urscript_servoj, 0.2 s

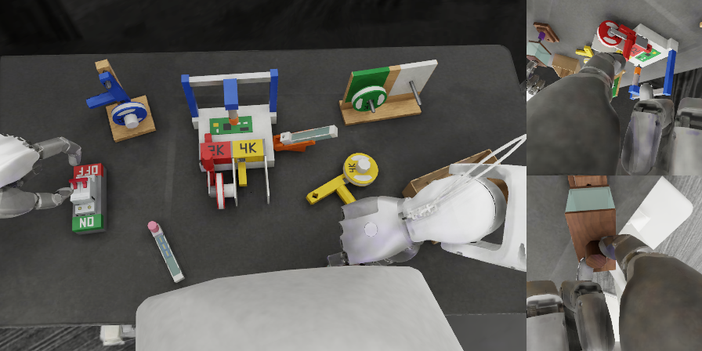R joints 128 -44 -68 118 -120 -14 24, 293 -125 135, -1 0 -100, -17 -99 1, 17, tips -37 -80 197, -35 -105 194, -16 -72 106, 1 -77 95, 21 -84 84. L joints 80 -93 -11 108 -94 -3 18, 403 314 229, 18 -37 -91, 95 -15 26, 33, tips -46 74 198, -44 116 198, -17 71 106, 1 78 96, 18 81 87. Camera 158 26 840, 37 0 -93, -1 -100 0
servoj([2.2375, -0.7655, -1.1944, 2.0577, -2.0997, -0.2499, 0.4124]) # right
rq_move(210) # right
set_thumb([-0.037, -0.080, 0.197]) # right
set_index([-0.035, -0.105, 0.194]) # right
set_middle([-0.016, -0.072, 0.106]) # right
set_ring([0.001, -0.077, 0.095]) # right
set_little([0.021, -0.084, 0.084]) # right
servoj([1.3877, -1.6265, -0.1919, 1.8764, -1.6459, -0.0511, 0.3195]) # left
rq_move(169) # left
set_thumb([-0.046, 0.074, 0.198]) # left
set_index([-0.044, 0.116, 0.198]) # left
set_middle([-0.017, 0.071, 0.106]) # left
set_ring([0.001, 0.078, 0.096]) # left
set_little([0.018, 0.081, 0.087]) # left

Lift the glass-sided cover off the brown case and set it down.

servoj([2.2277, -0.7120, -1.1679, 2.0661, -2.0610, -0.2411, 0.3758]) # right
rq_move(242) # right
rq_move(164) # left
